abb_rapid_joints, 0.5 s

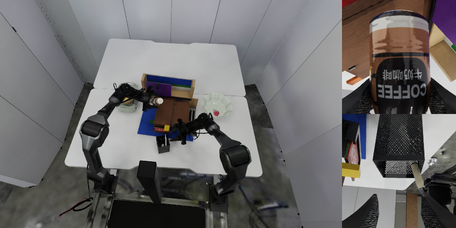R joints 22 98 -60 56 61 67, 248 -35 172, -13 72 -68, -97 -23 -5, 43. L joints -14 108 -92 -51 58 -60, 424 69 235, 23 -73 -64, 86 -15 48, 55. Camera -158 -44 1065, 52 3 -85, 9 -100 3
T_ROB_R: MoveAbsJ [22.4,97.7,-60.5,55.8,60.8,67.3], vmax, fine, tool0;
T_ROB_R: g_MoveTo 42.9;
T_ROB_L: MoveAbsJ [-13.7,108.2,-92.0,-50.5,58.4,-60.1], vmax, fine, tool0;
T_ROB_L: g_MoveTo 55.4;

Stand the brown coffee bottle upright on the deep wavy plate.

T_ROB_R: g_MoveTo 43.7;
T_ROB_L: MoveAbsJ [-13.2,116.5,-90.8,-73.2,64.0,-72.6], vmax, fine, tool0;
T_ROB_L: g_MoveTo 14.9;
